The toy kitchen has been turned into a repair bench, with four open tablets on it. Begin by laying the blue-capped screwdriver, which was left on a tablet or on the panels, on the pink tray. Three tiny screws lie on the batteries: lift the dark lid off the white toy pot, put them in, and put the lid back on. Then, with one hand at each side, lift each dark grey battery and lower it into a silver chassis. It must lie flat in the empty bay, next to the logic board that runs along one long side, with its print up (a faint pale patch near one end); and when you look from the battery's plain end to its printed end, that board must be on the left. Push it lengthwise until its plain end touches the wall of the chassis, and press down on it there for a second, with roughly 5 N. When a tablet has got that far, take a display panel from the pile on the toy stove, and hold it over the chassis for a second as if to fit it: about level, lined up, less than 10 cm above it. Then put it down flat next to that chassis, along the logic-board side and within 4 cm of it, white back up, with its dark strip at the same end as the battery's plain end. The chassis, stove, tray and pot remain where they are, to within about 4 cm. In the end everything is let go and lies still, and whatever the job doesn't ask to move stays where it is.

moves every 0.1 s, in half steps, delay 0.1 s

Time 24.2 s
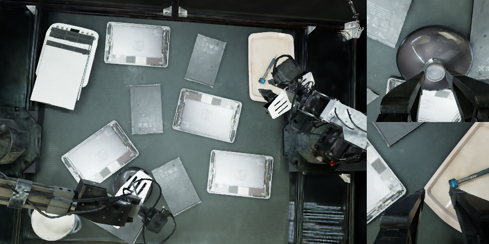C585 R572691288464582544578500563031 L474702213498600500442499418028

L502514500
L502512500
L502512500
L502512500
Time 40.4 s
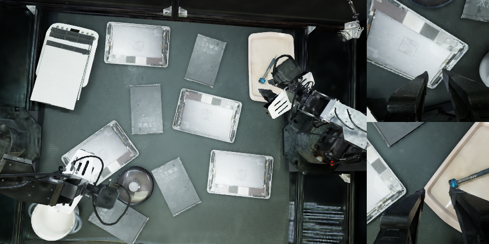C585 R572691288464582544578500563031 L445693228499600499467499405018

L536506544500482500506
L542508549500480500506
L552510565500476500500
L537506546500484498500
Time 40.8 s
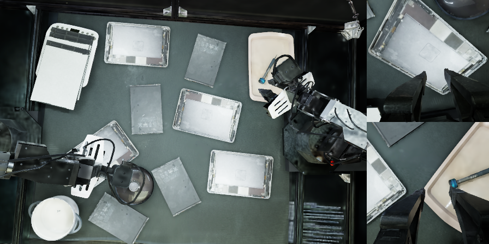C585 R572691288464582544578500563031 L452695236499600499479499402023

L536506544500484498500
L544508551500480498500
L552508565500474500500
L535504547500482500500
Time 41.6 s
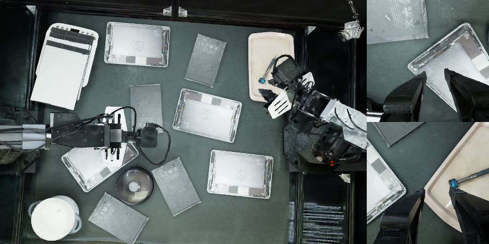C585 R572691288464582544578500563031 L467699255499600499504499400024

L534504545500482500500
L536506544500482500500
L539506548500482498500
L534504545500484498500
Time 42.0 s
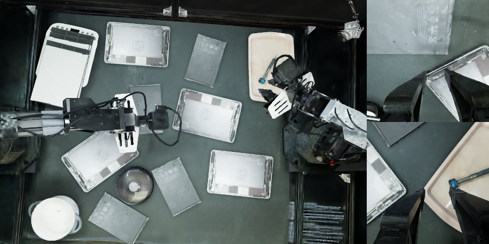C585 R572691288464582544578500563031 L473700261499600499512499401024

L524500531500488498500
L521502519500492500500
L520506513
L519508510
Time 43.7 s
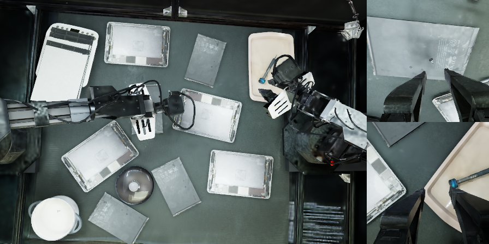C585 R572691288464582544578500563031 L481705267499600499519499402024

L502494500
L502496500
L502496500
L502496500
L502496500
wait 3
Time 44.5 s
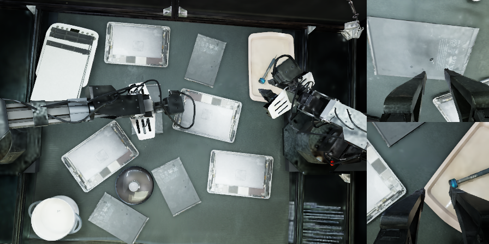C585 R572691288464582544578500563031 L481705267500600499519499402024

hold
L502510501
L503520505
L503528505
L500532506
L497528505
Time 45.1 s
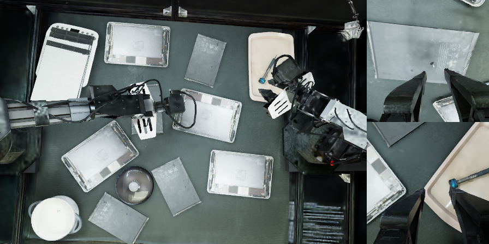C585 R572691288464582544578500563031 L483706267502600499520499402024

L495528503
L494530501
L492534502
L490534501
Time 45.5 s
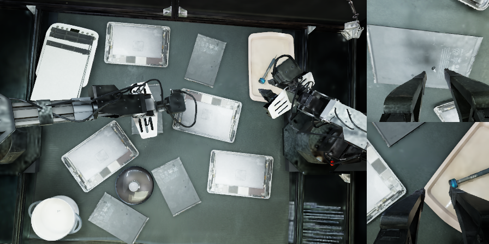C585 R572691288464582544578500563031 L483708268502600500520499402024

L490528501
L487524499
L485522500
L485520500
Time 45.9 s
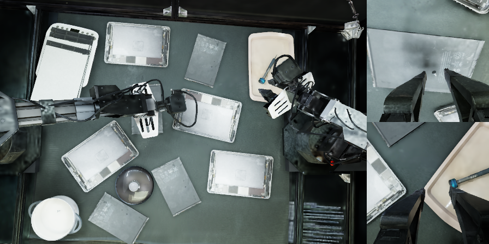C585 R572691288464582544578500563031 L484709268503600500520499402024

L485522500500500506500
L487516499
L492510500
L496504499
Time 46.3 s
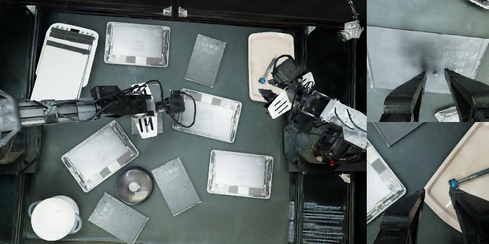C585 R572691288464582544578500563031 L482711268501600499519499402024

hold
hold
hold
L500502500500500500477
L500502500500500500477
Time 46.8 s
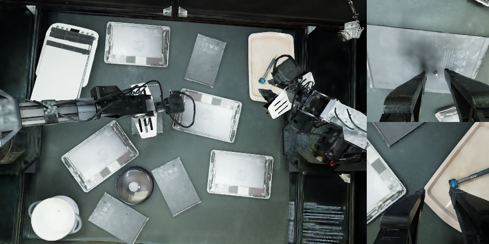C585 R572691288464582544578500563031 L482712268500600499519499402012

L502500500500500500489
hold
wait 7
L500470498
L498438499
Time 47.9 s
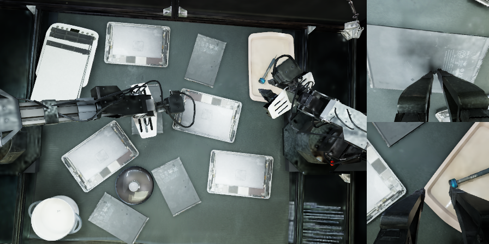C585 R572691288464582544578500563031 L481711268498600499519500402005

L486428479501508498497
L477428458502516493497
L464440441500524494497
L474460455501520496497
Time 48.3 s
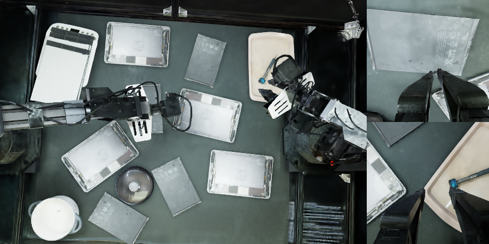C585 R572691288464582544578500563031 L476702262498600500512500401005

L470470456501520496497
L459476446499522496497
L452476436499526496497
L466480447499522496497
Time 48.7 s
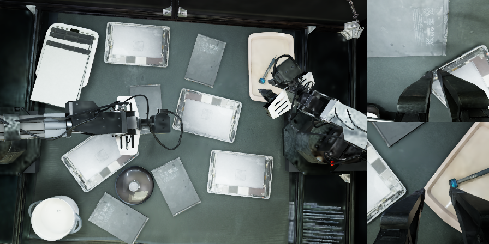C585 R572691288464582544578500563031 L469699253498600500500500400005

L463482445499522496497
L456482443501524496497
L450480434501528496497
L464484447500522498497
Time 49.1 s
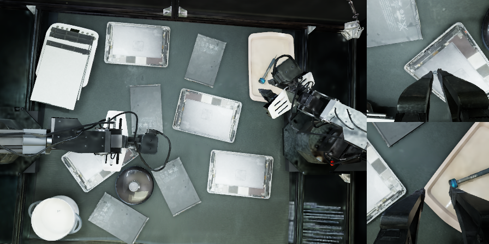C585 R572691288464582544578500563031 L462697245499600500489500401005

L462484450500522498497
L455484446500524498497
L446484433500528498497
L460488448500522498497
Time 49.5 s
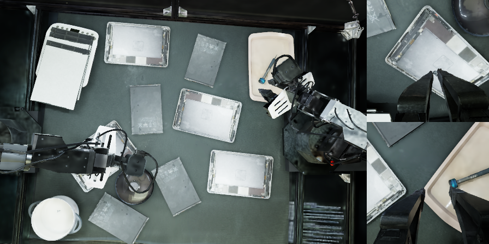C585 R572691288464582544578500563031 L455695236499600500476500403005

L458488451500522498497
L453486446500524498497
L446486435500528500497
L458488449500520500497
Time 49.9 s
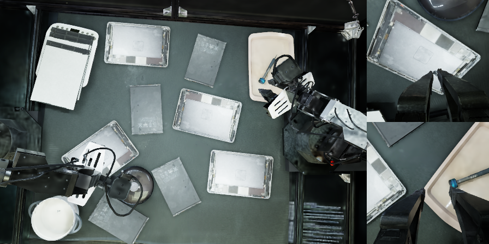C585 R572691288464582544578500563031 L448693226500600500462500408005

L456490451500518500497
L454488448500520498497
L446488435500526498497
L458490451500520500497
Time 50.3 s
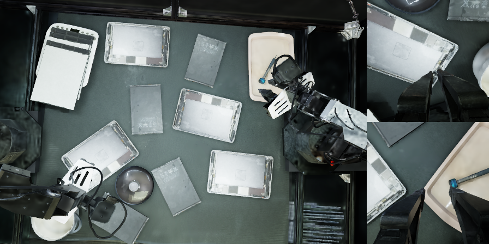C585 R572691288464582544578500563031 L440691217500600500451500413005

L459492453498514500497
L454492448498512500497
L444490436498514500497
L456492451500512500497
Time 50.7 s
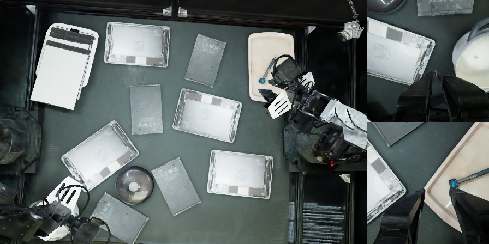C585 R572691288464582544578500563031 L433689208500600500445500417005

L458496451500506498497
L457496445
L448494433
L462496448
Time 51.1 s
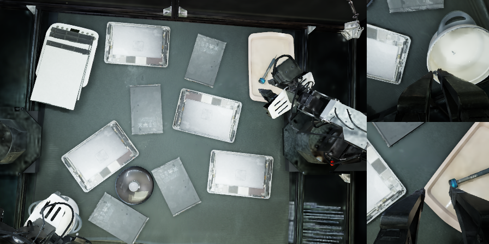C585 R572691288464582544578500563031 L424689199500600500444500417005

L476526465
L487550474
L489560480
L486554485
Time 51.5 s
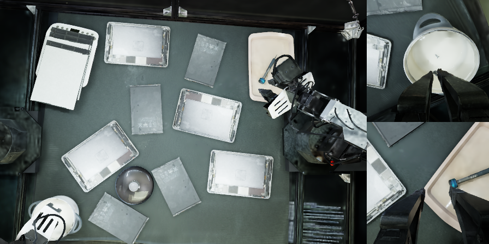C585 R572691288464582544578500563031 L421695193500600500443500418005

L488546493
L493540498
L496532501
L497528503
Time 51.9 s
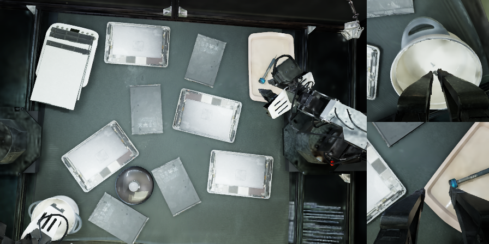C585 R572691288464582544578500563031 L420702192501600499443500418005

L497524503
L495522503
L495522503
L496520501
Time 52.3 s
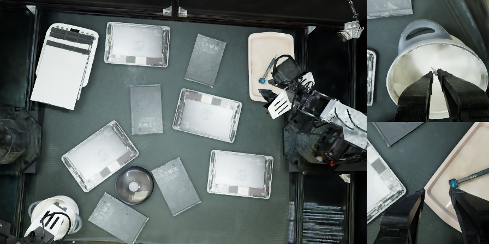C585 R572691288464582544578500563031 L420705192501600499443500418005

L495518503
L495512503
L495508503
L495504503
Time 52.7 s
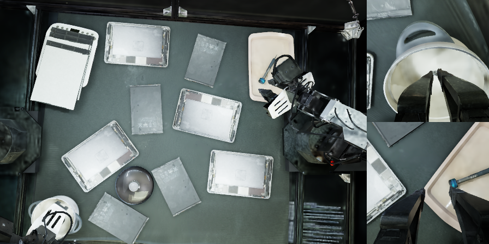C585 R572691288464582544578500563031 L420707192501600499443500418005

L497504503
L497504503
L497504503
L496504501
L496502501
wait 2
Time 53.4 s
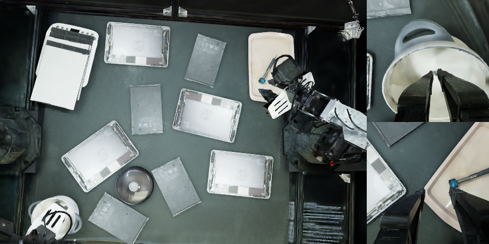C585 R572691288464582544578500563031 L420707192500600500443500418005

hold
hold
L500500500500502502515
L500500502500500502515
L500500500498500500511
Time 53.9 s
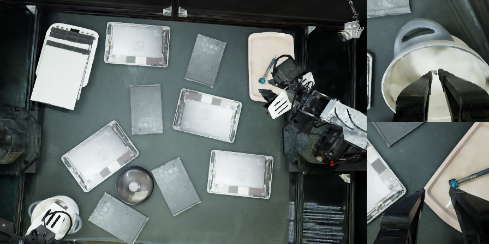C585 R572691288464582544578500563031 L419707192500600500442500418017

hold
hold
hold
hold
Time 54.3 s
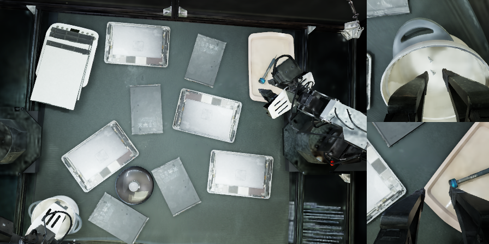C585 R572691288464582544578500563031 L419707192500600500442500419018

L502466501
L502434501
L515400511
L528384520
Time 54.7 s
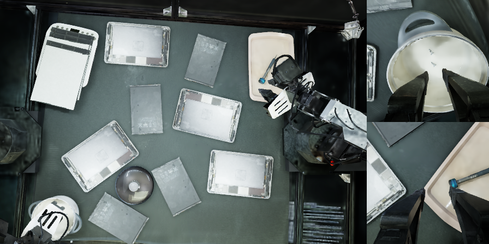C585 R572691288464582544578500563031 L420696194499600501441500419018

L545420538
L554464550500496498500
L560490557
L545494540
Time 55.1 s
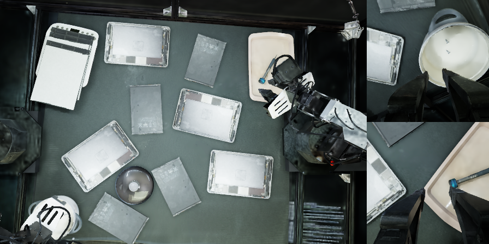C585 R572691288464582544578500563031 L428690203499600501442500418018

L544498542499492494500
L548500550498490492500
L557502562498488492500
L544502549499490496500
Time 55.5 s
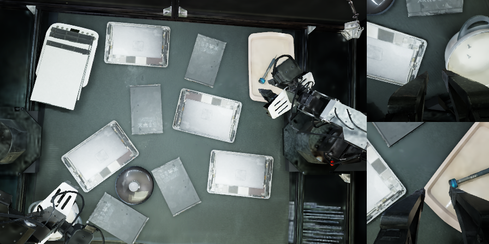C585 R572691288464582544578500563031 L435690211502600499446501416018

L544504549500488494500
L547506554500486494500
L553508563500482494500
L542506549501486496500
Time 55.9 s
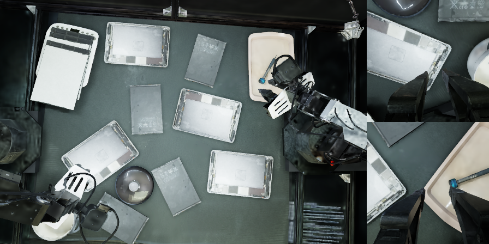C585 R572691288464582544578500563031 L443691220505600499453502412018

L542506549500488494500
L549504553500486494500
L558504564500482492500
L549502547500486494500
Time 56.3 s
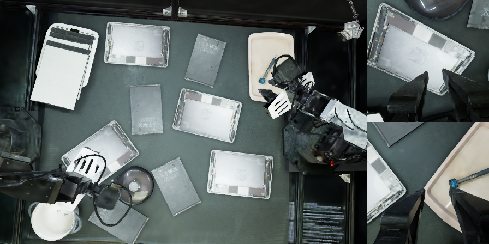C585 R572691288464582544578500563031 L450692230508600500461503408018

L551500547500488492500
L557500551500486492500
L564500562499482490500
L551500547498486492500
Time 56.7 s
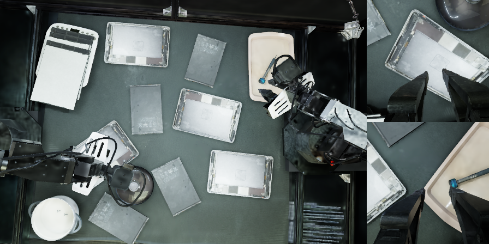C585 R572691288464582544578500563031 L459693240512599501471505404018

L551500547500488492500
L557500551500486492505
L564498562499482490505
L552498549500486492500
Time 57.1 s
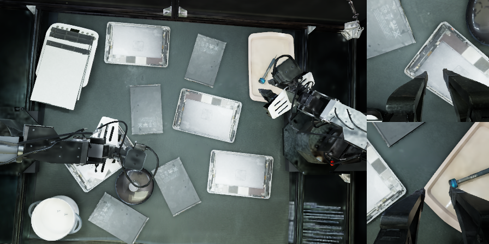C585 R572691288464582544578500563031 L466694248515599502478505403022

L552498549500486492500
L557498553499486490500
L562498565499482490500
L550498551500486492500
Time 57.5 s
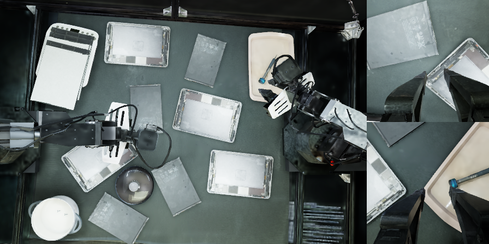C585 R572691288464582544578500563031 L474695257518598503487506401022

L552496551500486492500
L559496553499486490500
L565496566499482488500
L551496553499486490500
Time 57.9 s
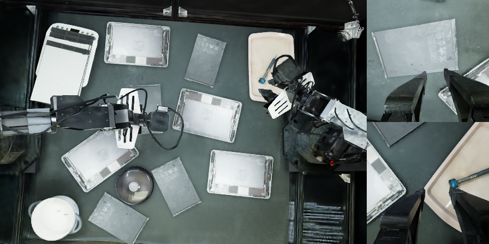C585 R572691288464582544578500563031 L482696266521598505496506400022

L550496551499488490500
L558494555499486490500
L565494566499482490500
L550494551500486492500
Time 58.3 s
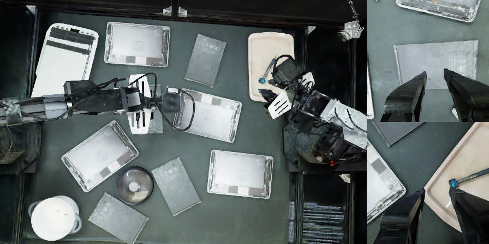C585 R572691288464582544578500563031 L490697276525597506504505400022

L550492551501486489500
L558492555501484489500
L565492566501482487500
L549490555499484490500
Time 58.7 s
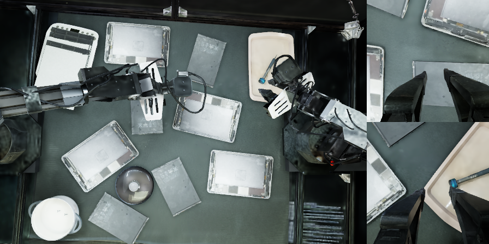C585 R572691288464582544578500563031 L498698285528596508513505401022

L549490555499484490500
L556490558499484490500
L563490566501482489500
L549486553501484489500
